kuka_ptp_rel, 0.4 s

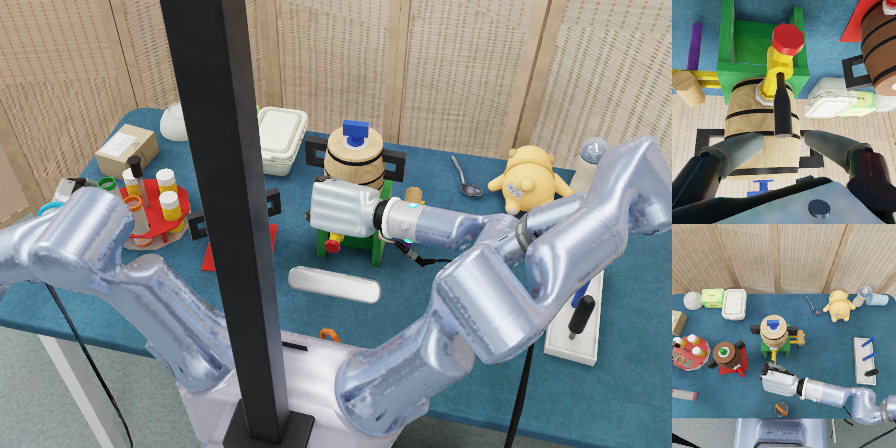R joints 58 -65 19 -115 -99 34 -66, 334 20 250, 74 19 -65, -22 98 4, 30, tips 3 73 131, 5 126 139, -7 87 84, -25 86 81, -44 91 80. L joints 1 -88 -52 -66 -116 -31 150, 419 531 97, 73 -58 -38, 58 81 -13, 37, tips 0 65 136, 1 125 145, 11 83 87, 29 84 82, 48 90 80. Camera -438 -171 1050, 67 17 -72, 24 -97 0

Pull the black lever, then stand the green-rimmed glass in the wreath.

R: GRIP(36.2)
L: PTP_REL {A1 -0.05, A2 -4.69, A3 1.00, A4 4.17, A5 8.58, A6 -5.68, A7 -4.20}
L: GRIP(20.5)
